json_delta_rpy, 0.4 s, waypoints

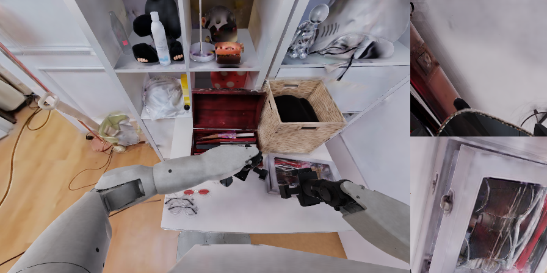R 325 -302 177, 34 -2 -94, 93 14 33, 80. L 417 -99 109, 13 -2 -99, -86 49 -13, 63. Base. Head 0 58. Camera 160 60 804, 53 0 -85, 0 -100 0

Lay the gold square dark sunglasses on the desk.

{"right": {"position": {"x": -0.2, "y": 0.1, "z": -0.1}, "rotation": {"roll": 0.0, "pitch": 0.1, "yaw": 0.0}, "grip": 0.88}, "left": {"position": {"x": -25.7, "y": -21.6, "z": -39.4}, "rotation": {"roll": 2.3, "pitch": 4.1, "yaw": 6.3}, "grip": 0.64}, "base": {"forward": -0.1, "left": 0.1, "turn_left": 0.0}}
